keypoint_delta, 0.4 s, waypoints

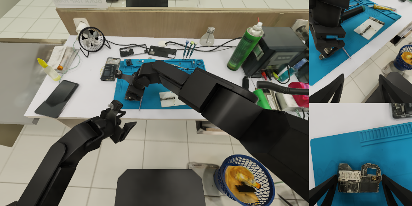R -115 546 375, -48 87 9, 18 -1 98, 74. L -102 476 206, 56 59 58, 72 -1 -69, 58. Base. Camera 569, -1 87 50, 100 1 0

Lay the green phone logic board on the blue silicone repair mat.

R495501499502500509498501487 L500500500504500497498500503 B500500500
